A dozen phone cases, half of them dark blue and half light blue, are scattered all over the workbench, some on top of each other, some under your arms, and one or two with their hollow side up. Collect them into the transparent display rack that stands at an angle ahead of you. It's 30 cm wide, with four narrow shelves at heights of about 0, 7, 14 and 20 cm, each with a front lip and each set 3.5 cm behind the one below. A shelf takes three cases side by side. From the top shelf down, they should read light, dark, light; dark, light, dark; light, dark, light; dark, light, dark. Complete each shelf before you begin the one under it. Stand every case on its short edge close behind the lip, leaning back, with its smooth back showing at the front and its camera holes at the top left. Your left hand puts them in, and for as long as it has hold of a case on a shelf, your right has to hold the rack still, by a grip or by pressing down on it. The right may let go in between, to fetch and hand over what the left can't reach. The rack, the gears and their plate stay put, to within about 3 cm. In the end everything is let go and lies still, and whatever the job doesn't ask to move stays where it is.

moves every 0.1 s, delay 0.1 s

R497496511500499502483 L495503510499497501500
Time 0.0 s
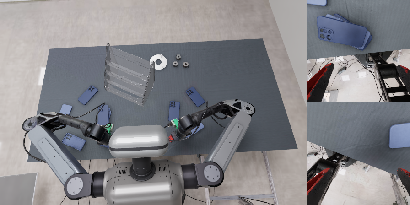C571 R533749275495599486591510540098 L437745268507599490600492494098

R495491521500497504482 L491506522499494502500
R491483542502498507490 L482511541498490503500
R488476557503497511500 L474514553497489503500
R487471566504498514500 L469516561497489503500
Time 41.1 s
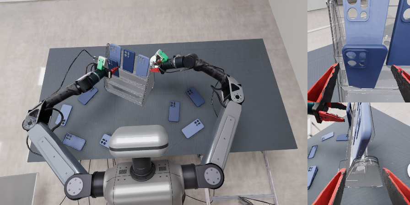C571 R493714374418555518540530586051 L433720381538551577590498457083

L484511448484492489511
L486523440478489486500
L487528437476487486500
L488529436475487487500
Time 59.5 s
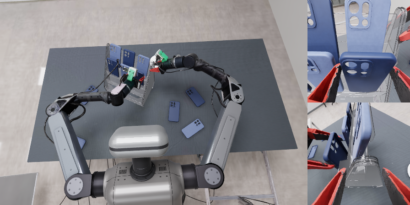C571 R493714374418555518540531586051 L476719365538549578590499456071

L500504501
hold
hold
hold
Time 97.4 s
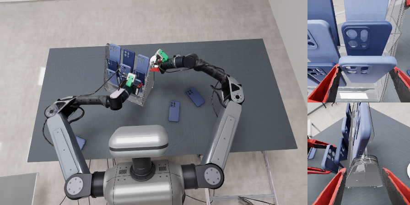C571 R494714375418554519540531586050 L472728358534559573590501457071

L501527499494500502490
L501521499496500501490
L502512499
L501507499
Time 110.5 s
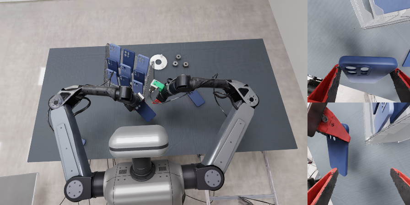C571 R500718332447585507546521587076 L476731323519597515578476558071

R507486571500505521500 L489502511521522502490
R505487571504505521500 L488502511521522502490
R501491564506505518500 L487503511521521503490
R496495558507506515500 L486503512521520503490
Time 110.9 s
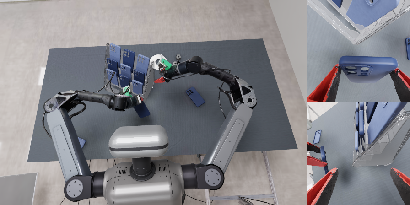C571 R501711360425565512541531586076 L473732328524589538592467519071

R486505537505503509500 L487503512522519505490
R480513520502501504500 L486503512522518506490
R479513507 L486504512523517508490
R483510503 L485504514523515508490
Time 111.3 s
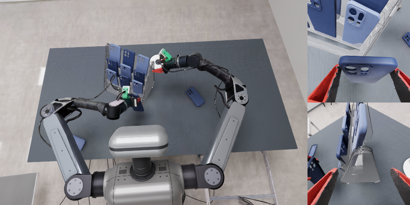C571 R497712374419555519541530586076 L468732333530576558595476481071

R489506501 L488504516520512509490
R493505502 L491504519519509509490
R496503501 L502505524512505505490
R498502501 L510508527504502502490
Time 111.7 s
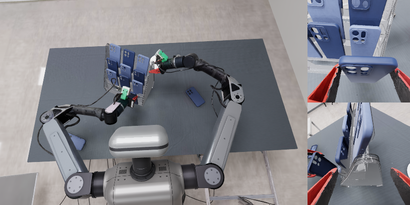C571 R493714374419555518540530587076 L464733340532561572592498461071

R499501501499501500462 L508508523
R499501501499500501462 L509507513
R498500500500500501477 L505506505
R498500500500500500488 L503504502
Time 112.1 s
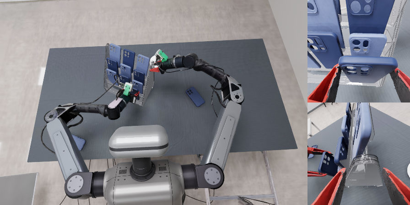C571 R493714374419555518540530586051 L466736348532560573592500460071

R498500500500500500488 L502501501
R499500501500500500488
hold
R498500499
R498500499
hold
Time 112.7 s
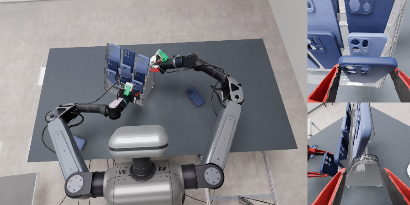C571 R493714374419555518540530586051 L467736348532560573592500460071

hold
hold
L500505501
L501509502
L502520502497501500490
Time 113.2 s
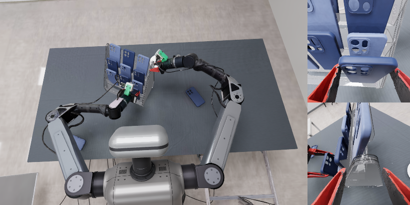C571 R493714375419555518540530586051 L467737348532560573592500460071

L503527503496501501490
L501533502494500502490
L502534501494500503490
L502528501495500502490
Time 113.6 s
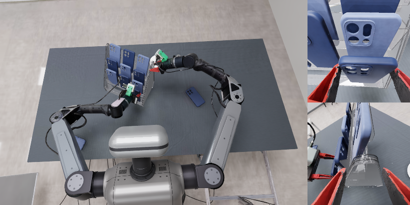C571 R493714375419555518540530586051 L468748350532564570591500459071

L502522500496500501490
L501513500497500501490
L500506500
L501502499
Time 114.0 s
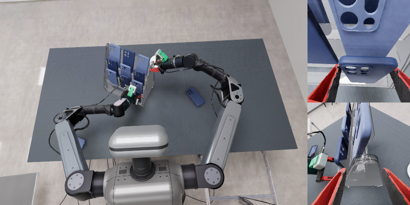C571 R493714375419555518540530586051 L468756350530568566591499459071

hold
hold
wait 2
L499500500500500500514
L500500500500500500508
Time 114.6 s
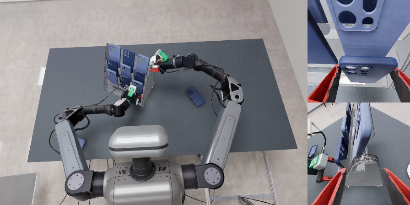C571 R493714375419555518540530586051 L468756350531568566591499459072

L500500500500500500505
hold
hold
hold
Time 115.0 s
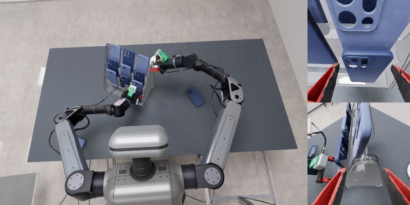C571 R493714375419555518540530586051 L468756350531568566591499459079

L496493496
L492487492500499500500
R500500500500500500522 L493482483503506506519
R500500500500500500522 L493480478506514512519
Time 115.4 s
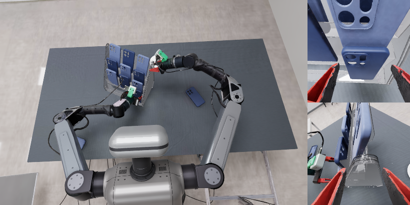C571 R493714375418555518540530586054 L468754347530569566590501457083

R509495498500500500515 L501485474509526520511
R522489498 L506489475512535526500
R538491493500502498528 L511491475514539527500
R552496492501504496528 L512492475515540527500
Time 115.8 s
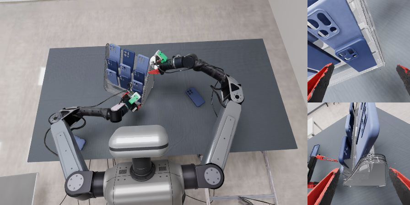C571 R495713372418555516538531587083 L470748337536570561552540424097

R563514488501507494515 L512493475516540526500
R567530485501510492500 L513492475517540525500
R569537481501511491500 L513492475517541525500
R569542479500511492500 L512492476518541525500
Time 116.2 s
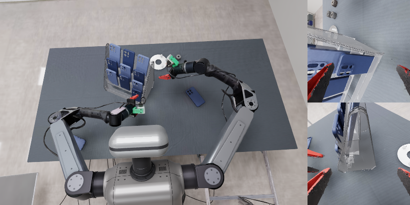C571 R512719367425562523547525585098 L474746329541572555490564424097

R570541479500512492500 L512492476519541523500
R570542479500512491500 L512492475520541522500
R569541478499513491500 L512492475521541521500
R568541477499514492500 L512492475521542521500
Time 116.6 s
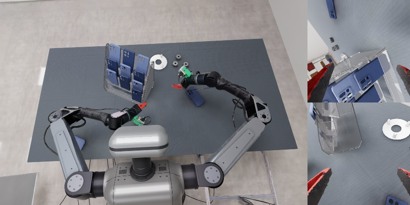C571 R535734361436569534560517578098 L479743320547574549430565469097

R567542475499513491500 L512493475521542521500
R568543474498514491500 L512492476522542520500
R567542474498514490500 L512492475523542518500
R567542473498514490500 L511492475523542517500
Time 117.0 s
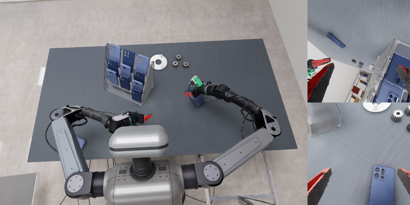C571 R557749354451575544574509567098 L484740310551575541415537537097

R561540475497512491500 L511496478521538515500
R556539476497511491500 L512497482519533513500
R537532483498507494500 L512504490511520508500
R523527488498504496500 L512509497504509503500
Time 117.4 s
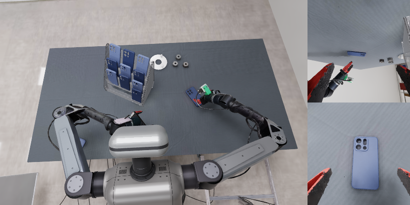C571 R575764347466580548582501557098 L488739303554576536441503581097

R513518494499503498500 L508509501501503501500
R509511497 L505507501
R507505498 L503503501
R506502499
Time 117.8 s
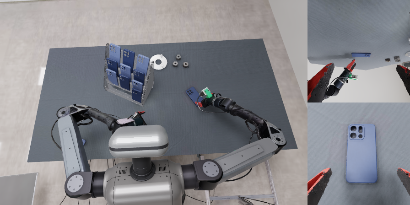C571 R579770345468582548584500555098 L491741303555576534446501584097

R506500499
R506500500
R506500500
R506500500
R505499499
R504499499
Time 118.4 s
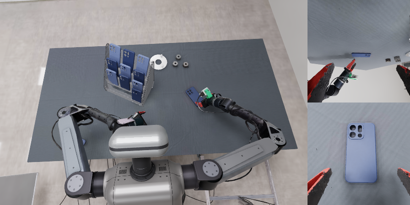C571 R579770345469582549584500554098 L491741303555576534446501584097

R502500500
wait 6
R501507499
R500515499
R498526497
R495533496499500501500
R492529496
